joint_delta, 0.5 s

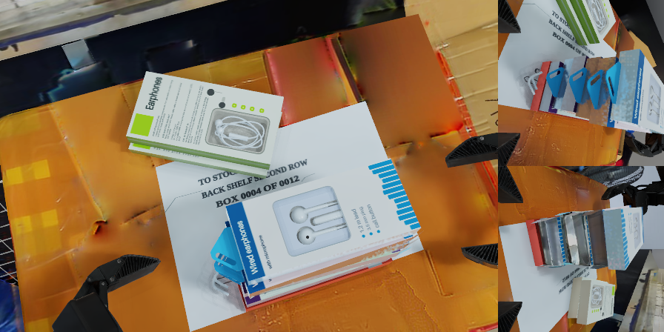R joints 24 -47 -19 -109 -26 2 80, 325 -245 58, 12 90 -41, 99 -13 0, 108. L joints 32 53 -3 -155 25 43 -22, 264 63 46, 37 -74 -56, -90 -44 -1, 108. Camera 150 17 704, 37 -6 -93, -17 -99 0

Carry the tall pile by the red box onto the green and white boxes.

R462494548529515476516500 L442523459517523509495500
